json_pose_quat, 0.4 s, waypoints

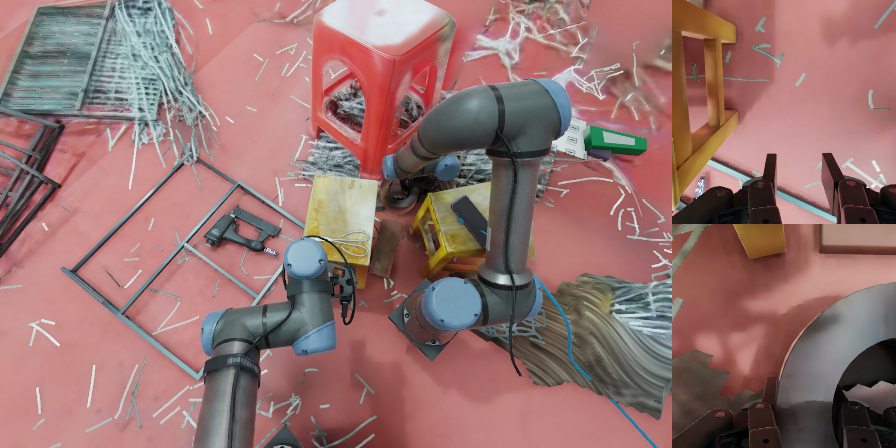R 316 -618 30, -15 24 -96, 85 53 0, 35. L 244 -71 319, -1 0 -100, -64 77 0, 32. Camera 73 19 1208, 29 -27 -92, -69 -72 0
{"right": {"position": [0.316, -0.618, 0.030], "rotation": [0.127, -0.481, -0.865, -0.071], "gripper": 0.035}, "left": {"position": [0.244, -0.071, 0.319], "rotation": [0.004, 0.342, -0.940, -0.001], "gripper": 0.032}}

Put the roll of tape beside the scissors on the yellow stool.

{"right": {"position": [0.316, -0.618, 0.041], "rotation": [0.125, -0.481, -0.865, -0.072], "gripper": 0.000}}
